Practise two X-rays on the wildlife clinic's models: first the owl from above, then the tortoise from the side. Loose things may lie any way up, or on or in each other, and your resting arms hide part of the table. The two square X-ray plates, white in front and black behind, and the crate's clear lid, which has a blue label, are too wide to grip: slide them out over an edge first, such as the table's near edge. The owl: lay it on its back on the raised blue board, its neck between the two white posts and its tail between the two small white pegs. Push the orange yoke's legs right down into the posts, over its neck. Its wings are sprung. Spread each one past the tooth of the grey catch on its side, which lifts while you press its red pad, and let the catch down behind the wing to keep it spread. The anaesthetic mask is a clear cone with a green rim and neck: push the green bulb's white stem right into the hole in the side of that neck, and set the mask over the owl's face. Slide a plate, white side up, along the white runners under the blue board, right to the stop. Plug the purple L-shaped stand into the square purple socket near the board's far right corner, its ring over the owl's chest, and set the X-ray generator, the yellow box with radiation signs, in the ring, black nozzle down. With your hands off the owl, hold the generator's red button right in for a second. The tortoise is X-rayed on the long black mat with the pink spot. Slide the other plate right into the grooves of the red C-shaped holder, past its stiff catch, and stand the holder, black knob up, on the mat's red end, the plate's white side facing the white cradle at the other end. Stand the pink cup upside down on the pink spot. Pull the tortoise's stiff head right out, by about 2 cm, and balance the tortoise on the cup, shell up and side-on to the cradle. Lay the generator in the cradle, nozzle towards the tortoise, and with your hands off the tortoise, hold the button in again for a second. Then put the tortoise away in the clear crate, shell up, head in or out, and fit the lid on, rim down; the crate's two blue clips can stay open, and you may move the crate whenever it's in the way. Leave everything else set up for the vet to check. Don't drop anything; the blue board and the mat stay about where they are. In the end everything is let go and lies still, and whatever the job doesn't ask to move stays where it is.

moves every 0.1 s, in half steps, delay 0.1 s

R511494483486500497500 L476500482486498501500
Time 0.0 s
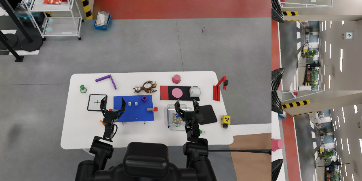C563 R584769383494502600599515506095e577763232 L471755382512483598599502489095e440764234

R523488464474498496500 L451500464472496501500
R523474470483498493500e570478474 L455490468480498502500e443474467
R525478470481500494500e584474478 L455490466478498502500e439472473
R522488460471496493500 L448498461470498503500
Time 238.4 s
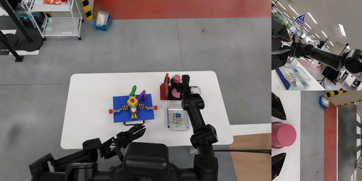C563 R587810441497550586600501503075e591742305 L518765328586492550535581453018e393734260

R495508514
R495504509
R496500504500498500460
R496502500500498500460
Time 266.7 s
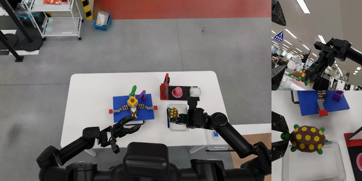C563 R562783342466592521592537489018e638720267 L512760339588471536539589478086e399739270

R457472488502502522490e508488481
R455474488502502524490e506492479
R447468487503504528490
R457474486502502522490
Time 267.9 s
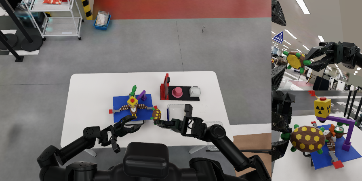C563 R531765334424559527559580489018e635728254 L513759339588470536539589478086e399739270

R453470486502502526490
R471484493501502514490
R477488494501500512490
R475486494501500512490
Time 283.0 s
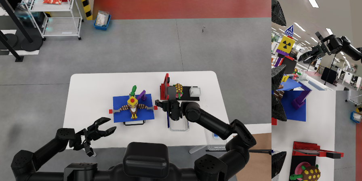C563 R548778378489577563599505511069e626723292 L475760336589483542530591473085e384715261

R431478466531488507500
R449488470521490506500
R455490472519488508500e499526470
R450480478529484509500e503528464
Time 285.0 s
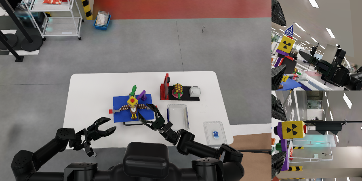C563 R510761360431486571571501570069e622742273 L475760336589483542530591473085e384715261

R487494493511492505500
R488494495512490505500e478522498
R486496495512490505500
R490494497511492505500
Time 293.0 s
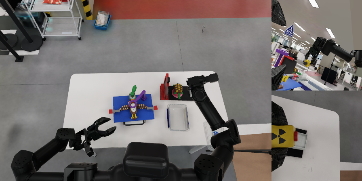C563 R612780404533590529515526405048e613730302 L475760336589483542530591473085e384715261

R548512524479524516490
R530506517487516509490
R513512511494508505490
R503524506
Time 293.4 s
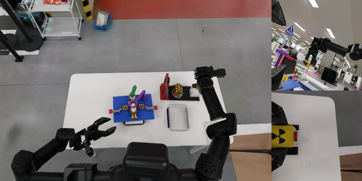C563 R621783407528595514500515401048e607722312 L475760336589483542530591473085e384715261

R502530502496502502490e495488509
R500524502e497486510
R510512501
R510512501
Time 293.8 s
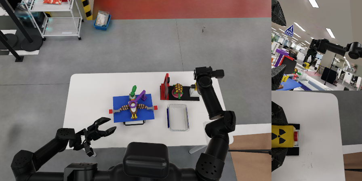C563 R621788408527596512499513401048e605721314 L475760336589483542530591473085e384715261

R506514501498502500490
R502516500
R498514502498502502490
R500510502
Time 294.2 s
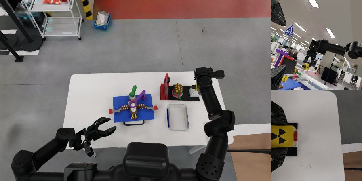C563 R622791408527596511497512401048e604720315 L475760336589483542530591473085e384715261

hold
Re506494499
Re508494497
R506496499
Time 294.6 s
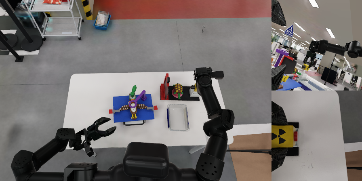C563 R621792408526596510497512401048e603720316 L475760336589483542530591473085e384715261

hold
hold
hold
hold
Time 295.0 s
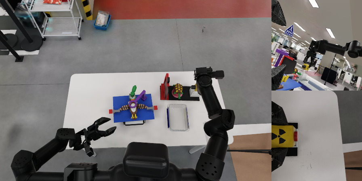C563 R622791408527596511497512401048e603719316 L475760336589483542530591473085e384715261

hold
hold
hold
R498510502502500498490
R496522502503500494490
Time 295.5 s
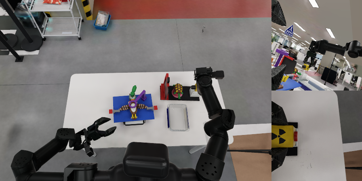C563 R622791408527596511497512401048e603720316 L475760336589483542530591473085e384715261

R496532498
R492532499
R498522498
R498518498
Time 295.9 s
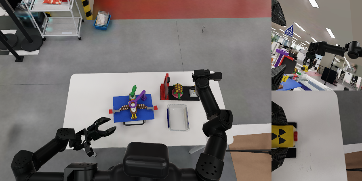C563 R622796409529595512497514401048e602721315 L475760336589483542530591473085e384715261

R496518498
R496520496
R496520496
R496516498
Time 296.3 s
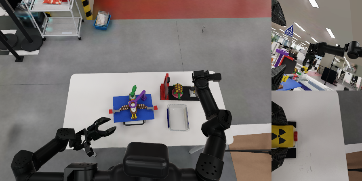C563 R622799409529595512497514401048e601722316 L475760336589483542530591473085e384715261

R496512498
R496510498e502494502
R496510498e502492502
R506504497
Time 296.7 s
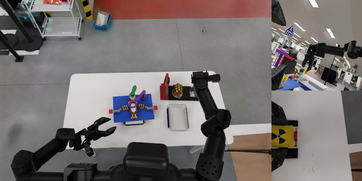C563 R621801409528595512497514401048e600722316 L475760336589483542530591473085e384715261

R504502498
R504502498500500500517
R504502498500500500517
R502502498500500500515
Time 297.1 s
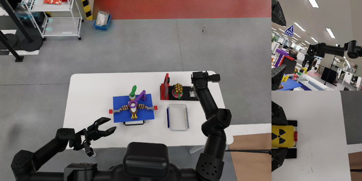C563 R622801409529595512497514401052e600721316 L475760336589483542530591473085e384715261

R498502498500500500507
hold
hold
hold
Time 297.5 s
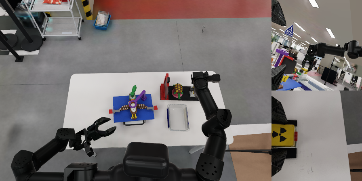C563 R622801408529595513497514401063e601721316 L475760336589483542530591473085e384715261

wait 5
R502472502500500500506
R506442501500500502506
R518446502505492514505
R528468499509484527500
R541488490509482531460
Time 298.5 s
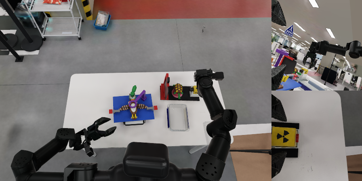C563 R621794409524596514500514401069e606719314 L475760336589483542530591473085e384715261

R541494490509484531460
R537500491513486531460
R535502493519486530460
R531510491524492524469
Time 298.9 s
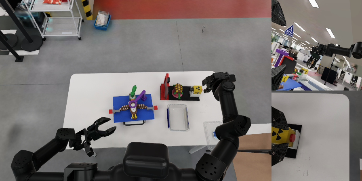C563 R628792408496597525510525404025e616716307 L475760336589483542530591473085e384715261

R527516490530498519481
R513522491533500515500
R511526489533502513500
R505526489531502509500
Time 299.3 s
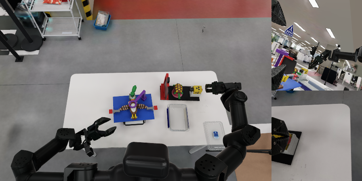C563 R631794408482587547506548413000e624719297 L475760336589483542530591473085e384715261

R505524488527502508500
R501520490521502508500
R503518492521502508500e503528468
R502516496525502508500e499532468
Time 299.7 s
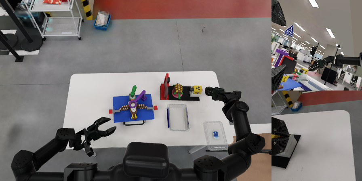C563 R633798407479575563502565424000e629723288 L475760336589483542530591473085e384715261

R497518494523504508500
R497516492511502505500
R498508496
hold
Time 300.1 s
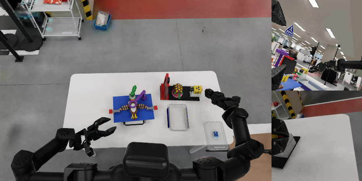C563 R633800406477566572498573432000e629727283 L475760336589483542530591473085e384715261

R496498502
R494500503
R496500502
hold
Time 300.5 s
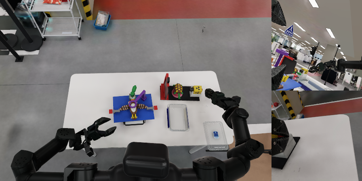C563 R633800406477566572498573432000e629727283 L475760336589483542530591473085e384715261

hold
hold
R492502503
R485504507
R479506510
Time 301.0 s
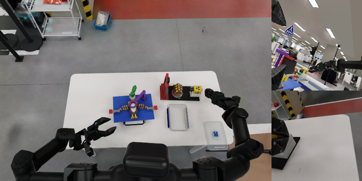C563 R632800407477565572498574432000e629727283 L475760336589483542530591473085e384715261

R479506508
R486504503
R490502501
R490504499
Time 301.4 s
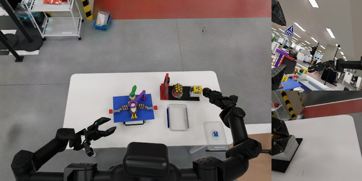C563 R629801408477565572498574433000e628728284 L475760336589483542530591473085e384715261

R486502499
R486502497
R486502497e497512490
R484500497e495512492
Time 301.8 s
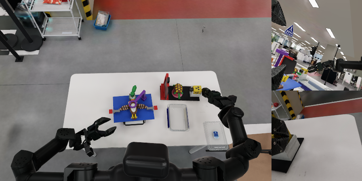C563 R628801408477565572498574432000e628729283 L475760336589483542530591473085e384715261

R486500499
R486502499
R486502499
R486500499
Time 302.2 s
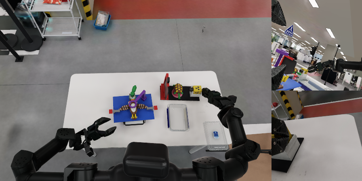C563 R627801408478566572498574432000e628730282 L475760336589483542530591473085e384715261

R486500499
R486502499
R488502499
R488500501
R488500501
R490500499
R494500499
R494500501
hold
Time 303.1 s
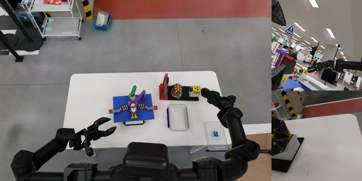C563 R626801408477565572498574432000e627730282 L475760336589483542530591473085e384715261

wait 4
R500500500
R498500500
hold
R496500500
hold
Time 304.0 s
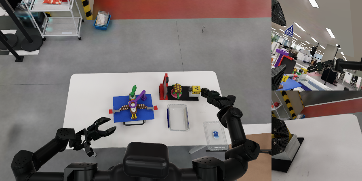C563 R626801408477566572498574432000e627730282 L475760336589483542530591473085e384715261

hold
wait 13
R500502500
R500506500
R500506498
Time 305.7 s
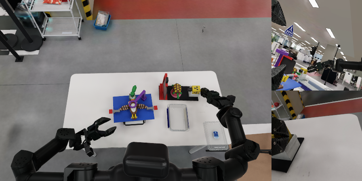C563 R625801408477565572498574432000e627730282 L475760336589483542530591473085e384715261

R500506498
R498506498
R498506498
R496506498
R496508498
R496508498
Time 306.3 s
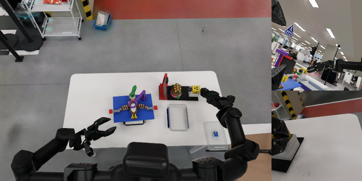C563 R625801409477565572497574433000e627731282 L475760336589483542530591473085e384715261

R496506498
R500504498
R500504498
R500504498
R500504498
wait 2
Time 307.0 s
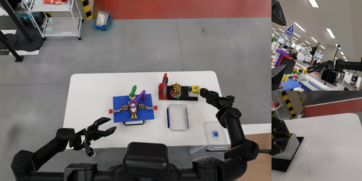C563 R625802408477565572498574433000e627731282 L475760336589483542530591473085e384715261

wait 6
R517488486
R532474471
R520454454497498490535
R507442445494500480535
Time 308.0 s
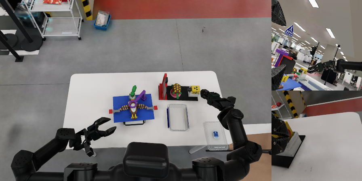C563 R625800404476566571499573432003e630729279 L475760336589483542530591473085e384715261

R470454461490496475529
R452474478487496471512e509492483
R455480496492496479500e496510498
R452480500492496481500
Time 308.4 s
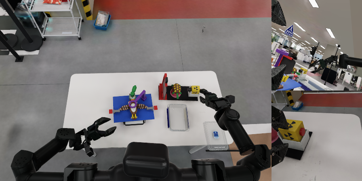C563 R617794397485575564513566426034e635723272 L475760336589483542530591473085e384715261

R454480498490494473500
R458478504496494482500
R466482505495488484500
R470488499490484477500
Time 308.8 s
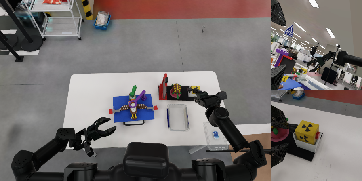C563 R607793395492581558527557423035e633725275 L475760336589483542530591473085e384715261

R462482505492476479500
R466486505492474481500
R486490505492474483500
R486492505493472485500
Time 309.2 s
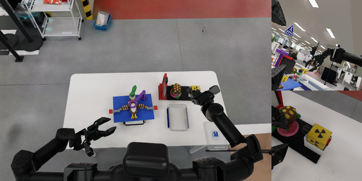C563 R598792393494587549550546426035e631725280 L475760336589483542530591473085e384715261

R495492507493472485500
R493492509493472485500
R495492509495472484500
R493492509495472486500
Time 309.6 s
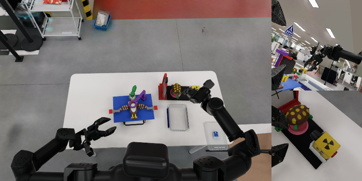C563 R593793392493591541570534438035e629724287 L475760336589483542530591473085e384715261

R493492507493472487500
R491492509493472487500
R489492509493472487500
R491494509493472487500
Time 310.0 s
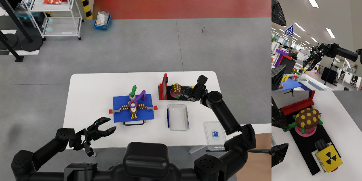C563 R589793391493594533586523455035e625722294 L475760336589483542530591473085e384715261

R491494509493472487500
R489494509493472485500
R489492509495474486500
R489492511495480490500
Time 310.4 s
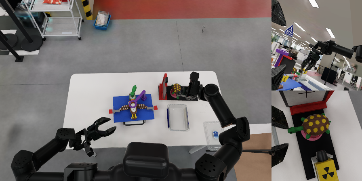C563 R585794390496597525596510476035e619720303 L475760336589483542530591473085e384715261

R495494511495484492500e472494529
R495494509495484492500
R493494507497484492500
R493494509497484492500
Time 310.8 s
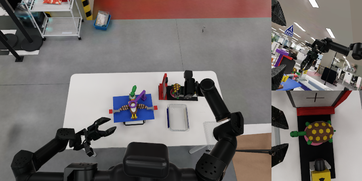C563 R582794390499598520600503491035e613719309 L475760336589483542530591473085e384715261

R497496508498492496500
R501494510
R507494507
R509496507
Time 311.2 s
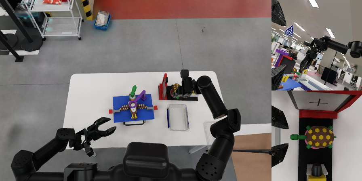C563 R580794390501598518600500498035e610717313 L475760336589483542530591473085e384715261

R509496507
R509496507
R507496505
R506496503
R504498502
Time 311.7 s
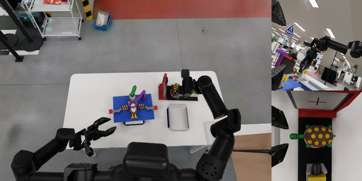C563 R581794391501598519600500497035e610717312 L475760336589483542530591473085e384715261

hold
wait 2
R498516504500498500500
R499530506
R496534504500496500500
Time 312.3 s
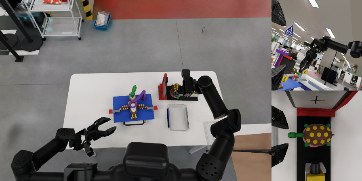C563 R582795392500598520600500497035e610717313 L475760336589483542530591473085e384715261

R494530503
R496524498
R496520498
R498520500
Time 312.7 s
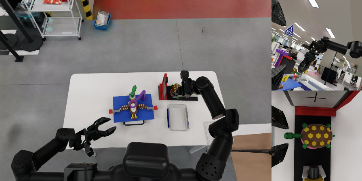C563 R581800393500598520600500498035e608718313 L475760336589483542530591473085e384715261

R498518500
R498518500
R498518500
R498512500498498500465
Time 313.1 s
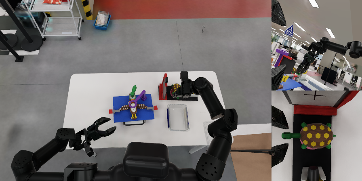C563 R581803393500598520600500498035e607719314 L475760336589483542530591473085e384715261

R498506498498498500465
R498502498500498500474
R498502498500500500484
R500502498500500500484
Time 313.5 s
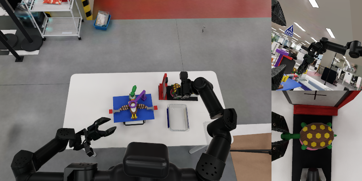C563 R581804393499598519600501499017e606719314 L475760336589483542530591473085e384715261

R500500500500500498484
hold
hold
hold
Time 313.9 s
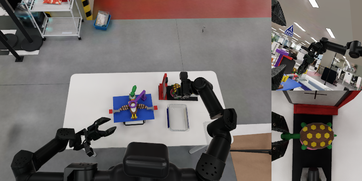C563 R581804393500598519600500499017e606719314 L475760336589483542530591473085e384715261

hold
R498468498
R500436496
R502426478
R502436456
